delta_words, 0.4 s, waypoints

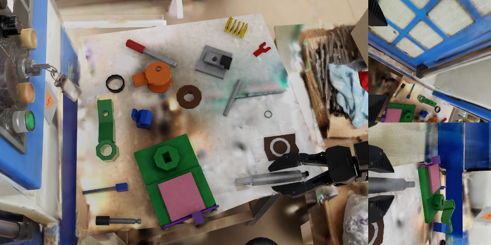R 211 1022 265, -93 34 -10, -11 1 99, 40. L -209 511 -73, -32 84 44, 81 0 59, 108. Camera 1039, 0 93 37, 100 0 0

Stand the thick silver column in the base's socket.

R left 4 away 2 tipaway 0 close 6
